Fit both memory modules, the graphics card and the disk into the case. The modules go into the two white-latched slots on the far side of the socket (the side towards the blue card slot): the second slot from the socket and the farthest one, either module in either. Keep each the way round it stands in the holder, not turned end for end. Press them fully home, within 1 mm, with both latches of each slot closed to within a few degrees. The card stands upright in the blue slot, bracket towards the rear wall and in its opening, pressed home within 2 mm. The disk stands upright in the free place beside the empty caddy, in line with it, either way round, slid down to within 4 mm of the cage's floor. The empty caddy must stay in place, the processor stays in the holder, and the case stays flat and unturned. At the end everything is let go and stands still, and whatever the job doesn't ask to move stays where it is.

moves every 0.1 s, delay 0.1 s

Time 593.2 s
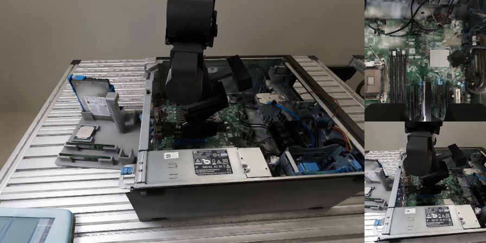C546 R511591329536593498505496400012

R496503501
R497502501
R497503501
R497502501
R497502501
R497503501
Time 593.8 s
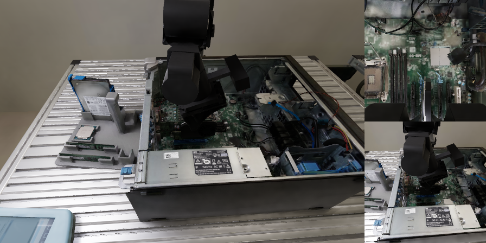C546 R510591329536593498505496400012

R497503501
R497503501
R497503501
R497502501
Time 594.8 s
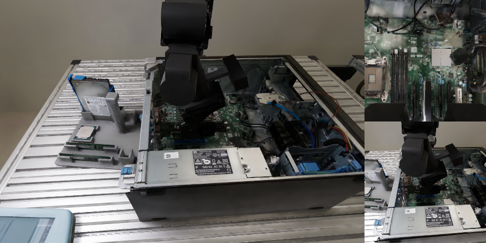C546 R510592330538593499507496400012

R500504499
R500505498
R499506499501501500490
R499505499
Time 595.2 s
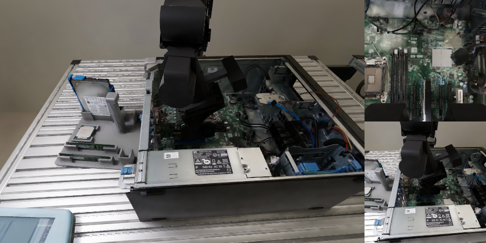C546 R510592330539592499507496400012

R499506498
R499505499
R498504499
R498503499
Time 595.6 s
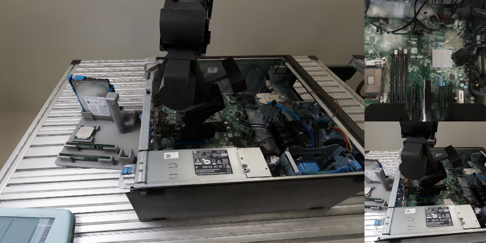C546 R510593330539592500507497400012

R498503499
R498503499
R498503499
R498503499
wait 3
R498502500500500500490
R498505500500500498490
R498507501
R498509501501500497490
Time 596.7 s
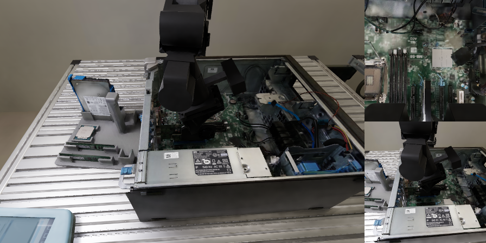C546 R510594329540592500507497400012

R499509503
R499512504
R499516505
R499519506
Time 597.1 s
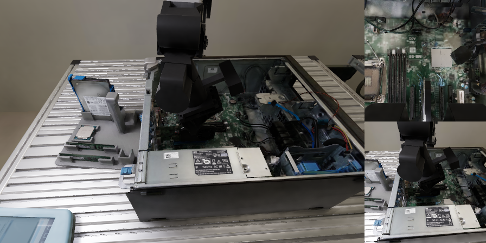C546 R510595329541591498506495400012

R498519506
R499518506503499499490
R499514504504499499490
R499510503504499499490
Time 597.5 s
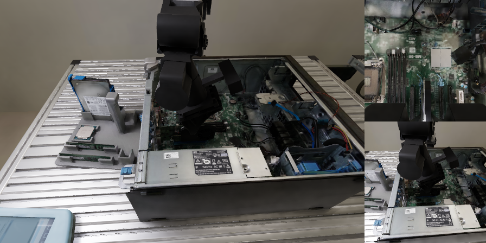C546 R510595330542591496505494400012

R499505501504499499490
R499501499503499499490
hold
hold
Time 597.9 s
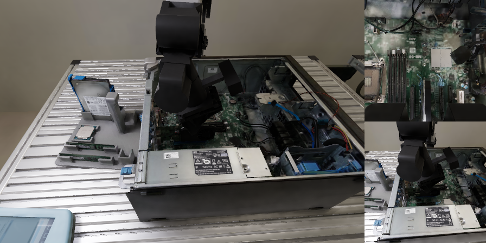C546 R510595329542591498505496400012

hold
hold
hold
hold
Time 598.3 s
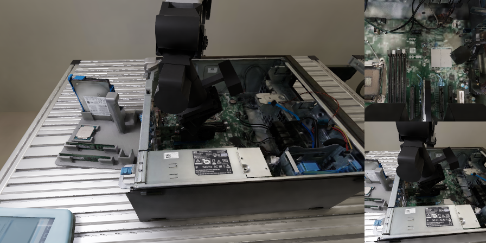C546 R510595329542591499505496400012

hold
hold
hold
hold
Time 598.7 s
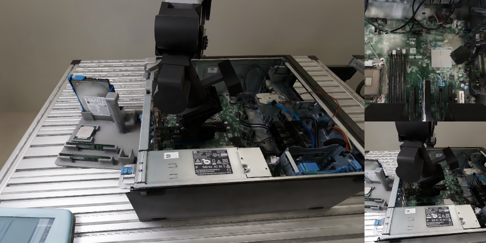C546 R510595329543590499506496400012

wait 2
R499501500500500501515
R499501500500500501515
R499501500501500501514
R506495499
R514488497497499497500
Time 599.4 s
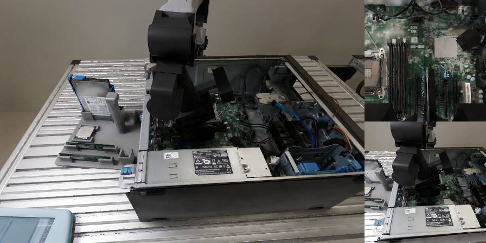C546 R505599330539592502505500400026

R513487496496499497500
R513488498497500497500
R514476499495500496500
R513464501493500495500
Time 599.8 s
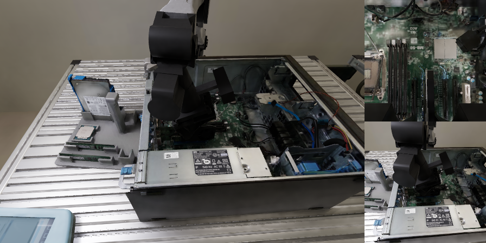C546 R507598330540592502506499400026

R506457500492505496500
R500454499492511497500
R494459498495519498500
R488463497496524498500
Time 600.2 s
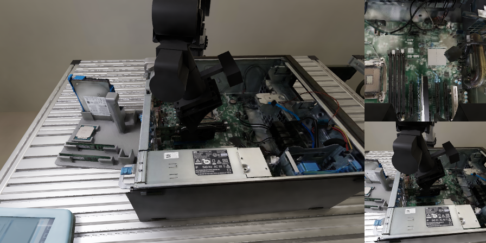C546 R509589329542590494502492400026

R485465495497528499500
R481464494496530499500
R479462494495531499500
R477462495496532500500
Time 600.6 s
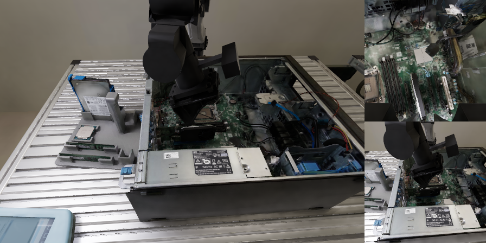C546 R506581326540589480475490404026

R476463496496532500500
R476464496496532500500
R475467498496532500500
R474468498496533501500
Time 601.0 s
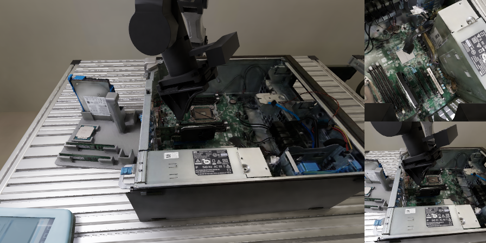C546 R501574324533588468450488415026

R473469499496533501500
R472470499496533501500
R471472499495533500500
R469473498495533500500
